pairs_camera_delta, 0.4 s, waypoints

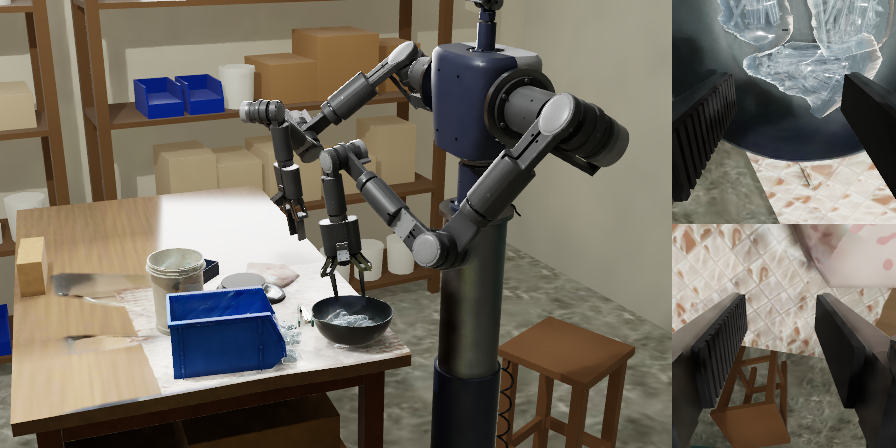R -103 23 2134, 13 91 39, -50 -28 82, 38. L 34 170 1931, 15 93 32, -99 14 4, 56. Camera 908, 0 -94 -34

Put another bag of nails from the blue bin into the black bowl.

R: rotation rx=+0.0 ry=+0.0 rz=+0.1 grip=+2 | L: position x=-1 y=-4 z=+0 rotation rx=+0.0 ry=-0.1 rz=+0.2 grip=-20
